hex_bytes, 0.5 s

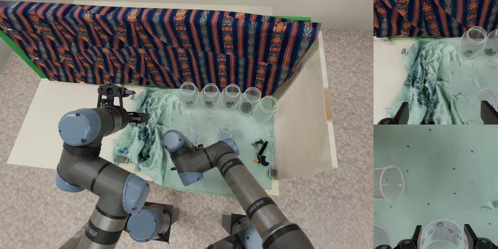R -34 980 221, 18 98 8, -97 19 -12, 55. L -237 664 291, 5 88 47, 99 0 -11, 88. Camera 1097, -6 93 35, 100 6 0

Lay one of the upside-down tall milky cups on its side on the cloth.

90C8848CF7C45248EB5EE800800800800800800002
